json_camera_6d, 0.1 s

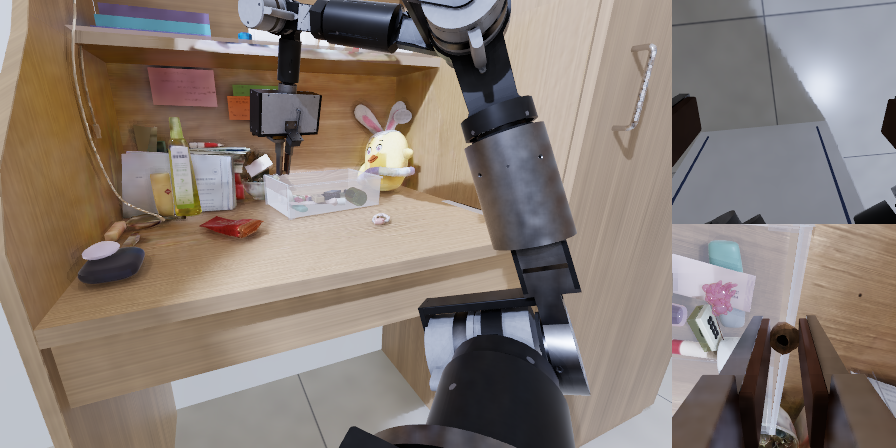R -120 -126 728, -13 86 49, -80 20 -57, 11. L -353 349 -49, -2 97 26, 28 26 -93, 74. Base. Head -62 17. Camera 215, -1 -95 -31
{"right": {"position": [-0.120, -0.126, 0.728], "rotation": [0.584, 0.464, -0.666, -0.801, 0.195, -0.566], "gripper": 0.011}, "left": {"position": [-0.353, 0.349, -0.049], "rotation": [0.960, -0.051, 0.275, 0.279, 0.257, -0.925], "gripper": 0.074}, "base": [0.000, 0.000, 0.000], "head": [-1.081, 0.299]}

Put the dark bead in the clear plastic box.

{"right": {"position": [-0.086, -0.142, 0.813], "rotation": [0.494, 0.580, -0.648, -0.855, 0.188, -0.483], "gripper": 0.005}, "left": {"position": [-0.353, 0.349, -0.049], "rotation": [0.960, -0.049, 0.275, 0.278, 0.258, -0.925], "gripper": 0.074}, "base": [0.000, 0.000, 0.000], "head": [-1.078, 0.299]}
